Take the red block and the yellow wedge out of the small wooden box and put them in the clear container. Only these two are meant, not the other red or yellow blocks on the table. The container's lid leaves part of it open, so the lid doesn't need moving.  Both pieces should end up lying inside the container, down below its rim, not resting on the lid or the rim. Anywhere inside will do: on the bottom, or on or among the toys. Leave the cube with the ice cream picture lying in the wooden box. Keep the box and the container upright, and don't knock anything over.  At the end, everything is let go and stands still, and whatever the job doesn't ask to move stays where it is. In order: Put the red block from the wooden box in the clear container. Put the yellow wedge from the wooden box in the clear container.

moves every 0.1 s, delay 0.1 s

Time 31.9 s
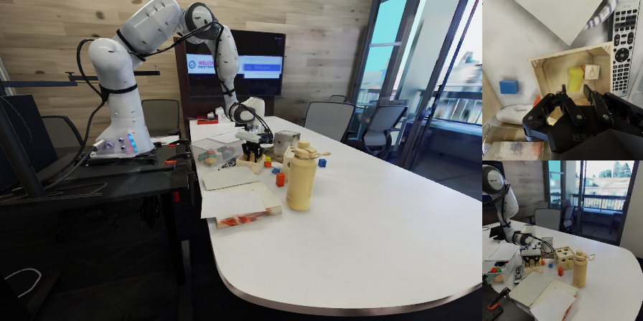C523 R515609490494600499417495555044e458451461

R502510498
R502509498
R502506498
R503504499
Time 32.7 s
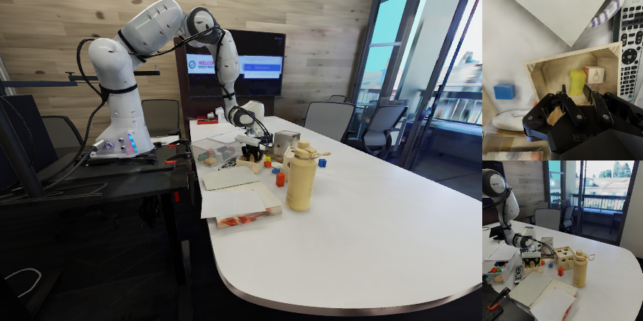C523 R515613490494600499417496555044e459454461

R497499497
R497499497
R497499497
R497499497
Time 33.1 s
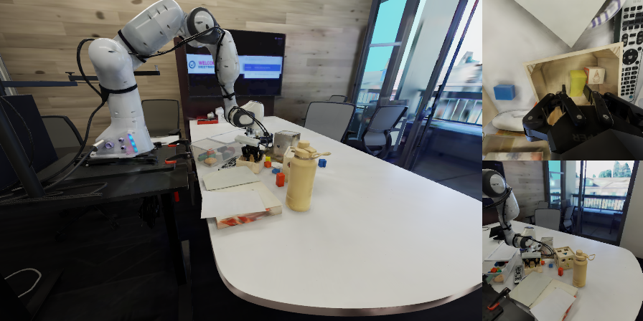C523 R515613489495600500417496555044e459454461

R497498499
R498497501
R498497501
R498497501
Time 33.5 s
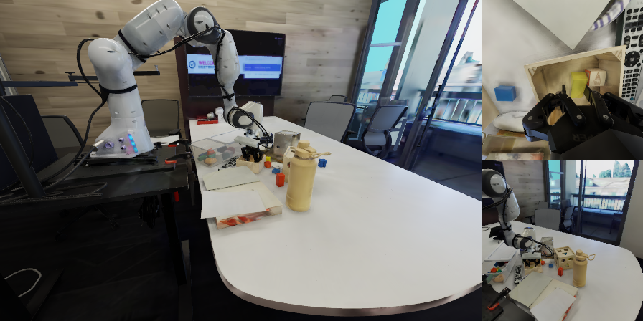C523 R515614488496600501416496555044e460454460

R498497501
R499497501
R500498501
hold
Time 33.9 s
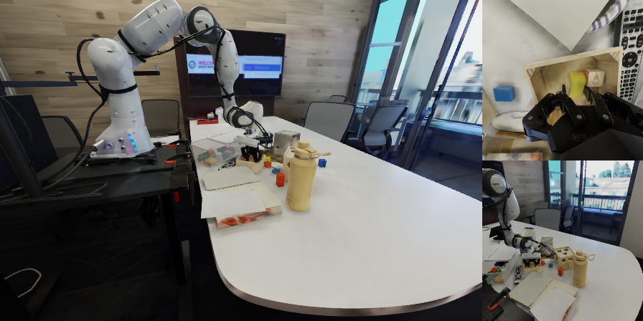C523 R514613489495600501416496555044e460454460

hold
hold
hold
hold
R500500500500500501460
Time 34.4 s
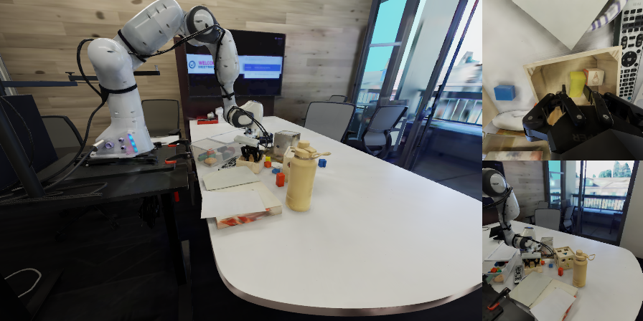C523 R514613489496600501416496555044e459454460

R500500500500500501460
R500500500500500501460
R500500500500500501470
R499500500500500501471
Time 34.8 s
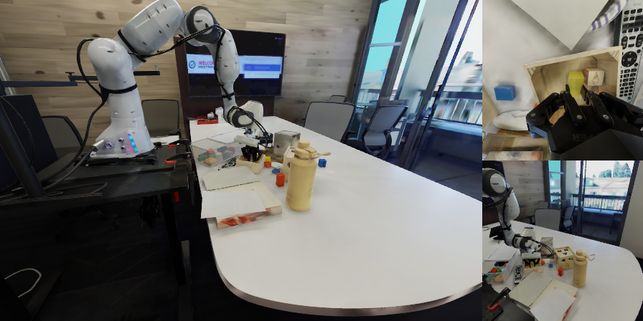C523 R514613489496600501416496555029e459454459

R499500500500500501471
R500500500500500501471
hold
hold
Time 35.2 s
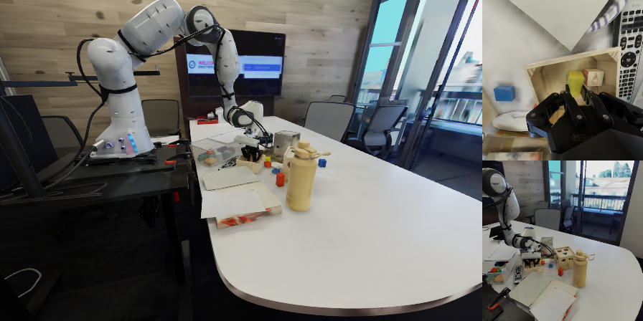C523 R514613489495600501416495555029e460454459

hold
hold
R501494501
R500487501
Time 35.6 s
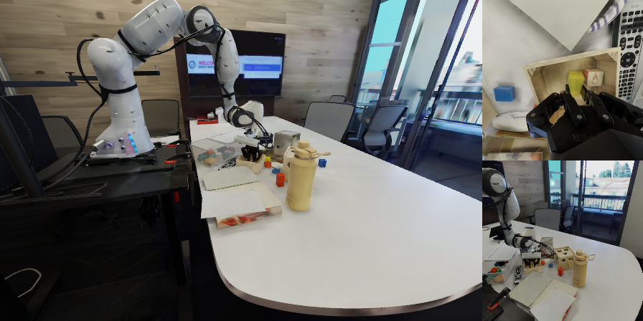C523 R514613489494600501416495555029e459453459

R502475503
R503464504
R504455505
R503451504
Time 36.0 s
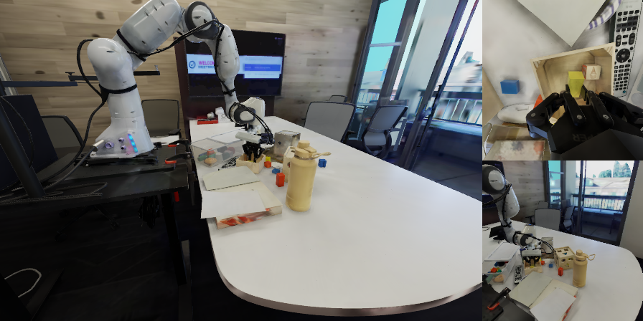C523 R516607490495600501416495554029e458450458

R499443502
R496437500
R485430500500501499490
R476425500
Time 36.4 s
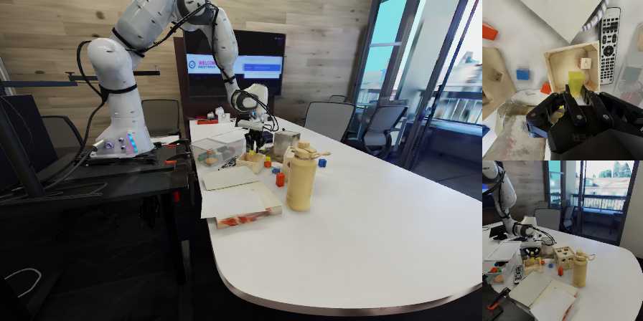C523 R519588492495600501416495553029e451437456

R461441502501502498490
R451458504501503497490
R444474505502504497490
R455486504501504497490
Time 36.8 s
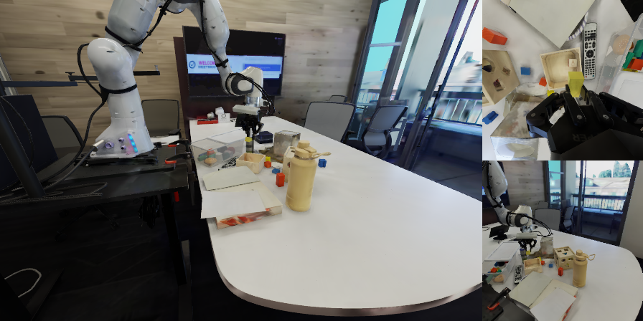C523 R511574494495600502415495553029e443426453

R457493506502504495490
R458496508503504494490
R454497510503504494490
R462497509503504495490
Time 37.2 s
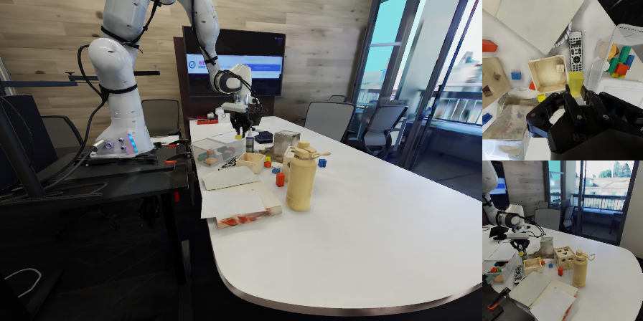C523 R498572495497600503415495553029e436420452

R461496510503504494490
R460495510503504494490
R455495511504505494490
R463495510503504494490
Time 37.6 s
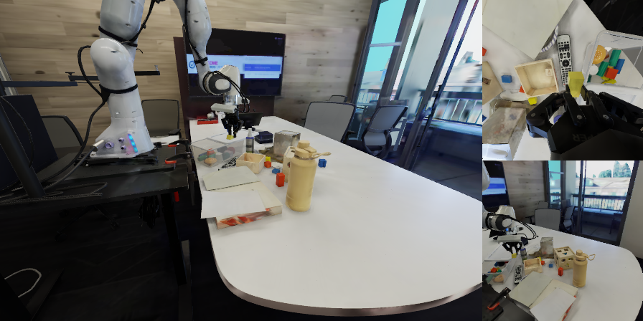C523 R484573498499600505416497553029e430417454

R462494510503504494490
R461493510504504494490
R458494510504505494490
R466494508503504494490
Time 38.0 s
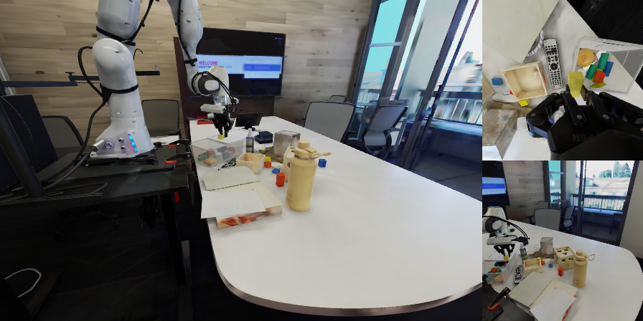C523 R472573501502600507416498554029e425414455

R464494508503504494490
R464494509504504494490
R459494510504504494490
R468494508504504494490
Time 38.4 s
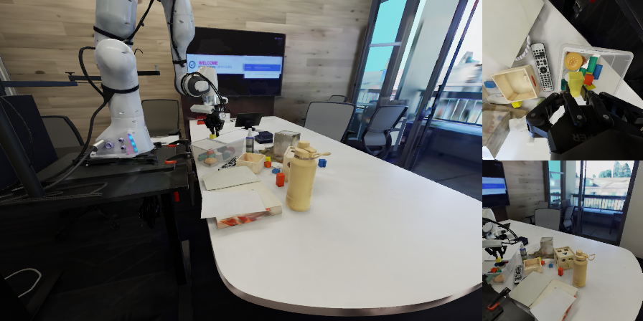C523 R461573504505600508416500555029e420413458

R470503507504504494490
R472512508504504494490
R470521508504505495490
R480520506503505496490
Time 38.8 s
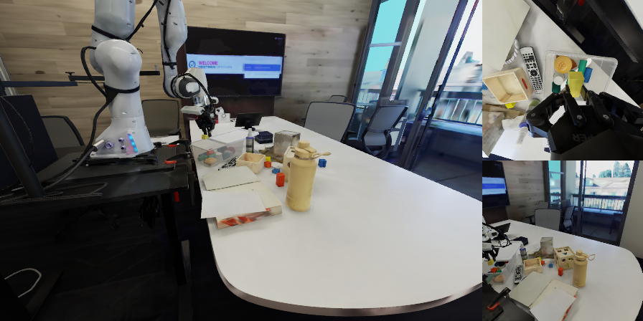C523 R450574506508599510416501555029e416413462

R492530505503504497490
R504538505502504497490
R510539505502504497490
R511546508502504497490
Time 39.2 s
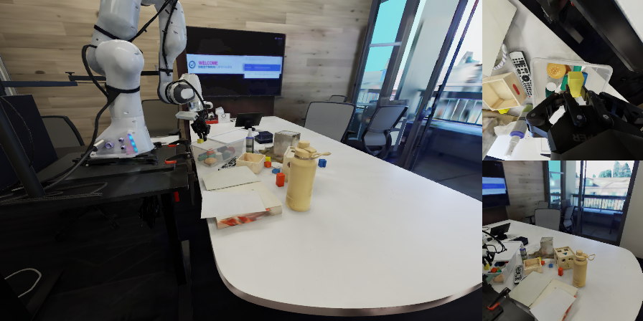C523 R444582506509599510417502555029e418419471

R512548510502504497490
R511540510502504497490
R511538510502504497490
R510533509503503497490
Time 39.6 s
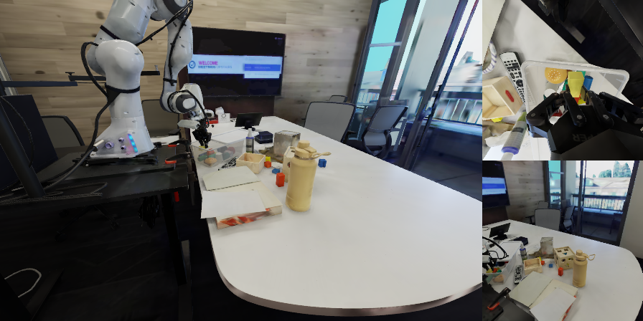C523 R445593507509599510417502556029e424429480

R509530509503503497490
R508527508503503498490
R508520507503503498490
R507517507503503498490
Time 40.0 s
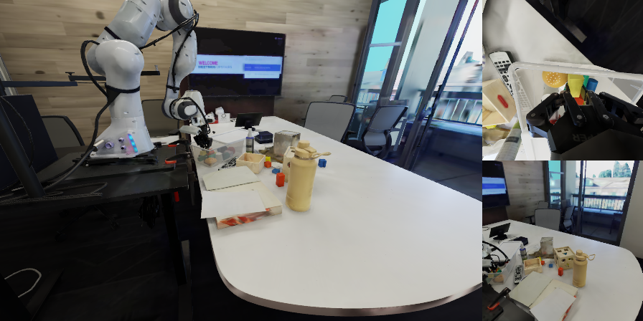C523 R446600508509599510417502556029e427435484

R507514506503503498490
R506513505503503498490
R505513504503503498490
R505510504503503498490
